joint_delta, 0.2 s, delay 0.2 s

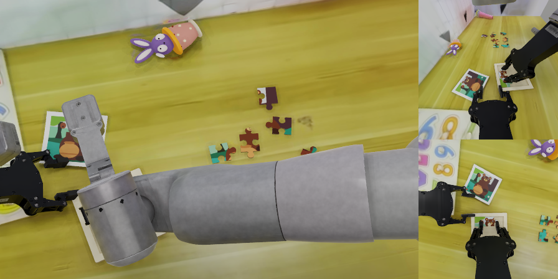R joints 64 -5 -101 -69 126 14 -64, 429 135 22, 41 10 -91, 23 -97 0, 36. L joints -38 37 49 -44 -24 -16 -68, 476 203 20, 17 -81 -57, -98 -20 -1, 46. Camera 120 54 886, 40 -8 -91, -19 -98 0

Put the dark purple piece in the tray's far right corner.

R512547514459510491488499 L500500500500500500500498
